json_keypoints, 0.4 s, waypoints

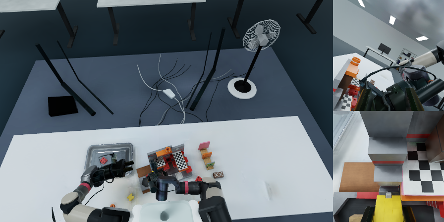R 325 52 96, 59 18 -79, 27 -96 -1, 32. L 327 185 276, 10 -96 26, -86 5 51, 42. Camera -96 -14 1426, 57 -3 -82, -8 -100 -2
{"right": {"points": [254.2, 30.8, 190.1, 318.1, 76.7, 95.9, 332.0, 27.0, 95.3]}, "left": {"points": [315.3, 300.9, 245.2, 300.3, 187.1, 291.7, 353.2, 183.9, 260.3]}}

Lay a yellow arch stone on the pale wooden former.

{"right": {"points": [257.9, 30.5, 186.9, 325.2, 61.9, 92.2, 330.6, 42.7, 91.7]}, "left": {"points": [315.3, 300.9, 245.0, 300.1, 187.1, 291.7, 353.5, 184.0, 260.0]}}
